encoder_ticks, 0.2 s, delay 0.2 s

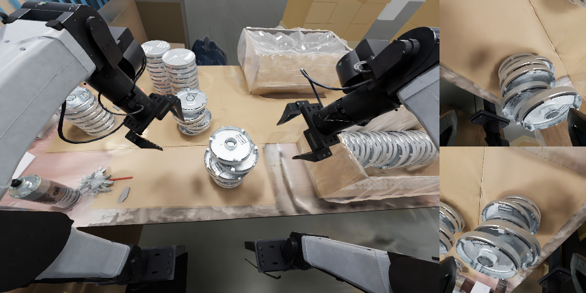R joints -9 83 90 -88 -21 64, 267 -209 239, 21 34 -92, -91 -27 -30, 98. L joints -9 100 106 -92 22 -62, 304 118 234, 2 -38 -93, 79 -56 25, 98. Camera 52 2 548, 54 -5 -84, -6 -100 3
1948,2993,3077,1047,1804,2777,98,1947,3180,3259,998,2298,1339,98

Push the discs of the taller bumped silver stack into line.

1972,3035,3046,1040,1721,3089,98,1875,3274,3304,1002,2378,1007,98
